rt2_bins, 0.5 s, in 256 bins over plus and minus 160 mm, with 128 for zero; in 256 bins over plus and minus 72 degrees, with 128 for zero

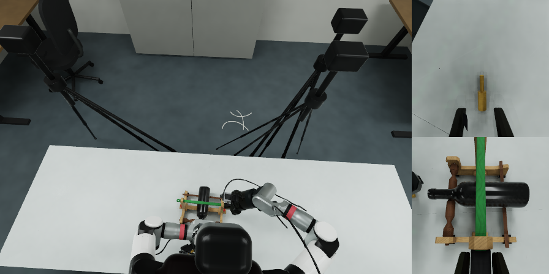R 352 -79 191, 2 69 -72, 100 -3 0, 23. L 135 84 39, -27 46 -85, 86 51 0, 24. Camera 72 29 1395, 50 2 -87, 7 -100 1

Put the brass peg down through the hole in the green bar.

0 128 128 128 128 128 128 255 127 128 124 128 128 128 131
